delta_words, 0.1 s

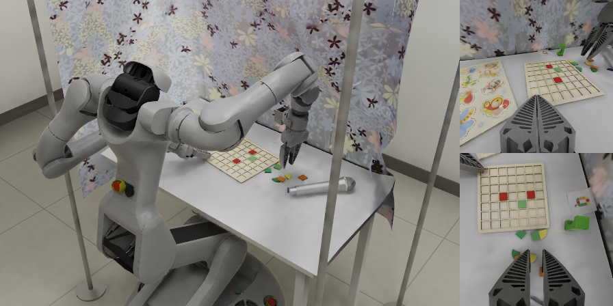R 215 1187 1671, -10 99 12, 78 0 62, 31. L -86 1215 1760, 67 61 42, 53 0 -85, 0. Camera 1234, 0 56 83, 100 0 0

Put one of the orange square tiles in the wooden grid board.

R right 28 up 1 near 17 cw 1 open 2 L tipaway 0
